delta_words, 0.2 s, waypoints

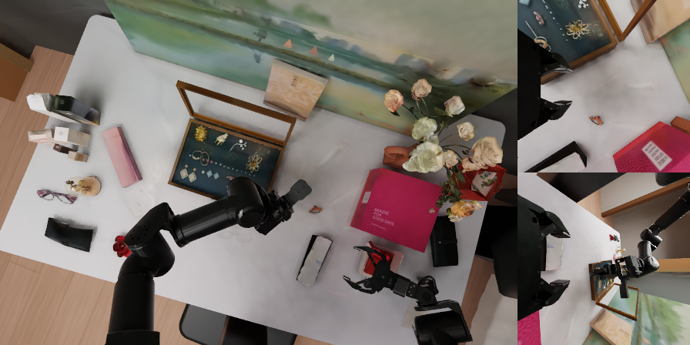R 264 991 -202, -86 39 33, 39 7 92, 85. L 74 1096 -25, 22 96 18, 66 -1 -76, 59. Camera 1171, 0 100 7, 100 0 0

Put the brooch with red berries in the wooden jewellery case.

R right 0 open 1 L right 35 down 2 near 8 cw 5 close 1
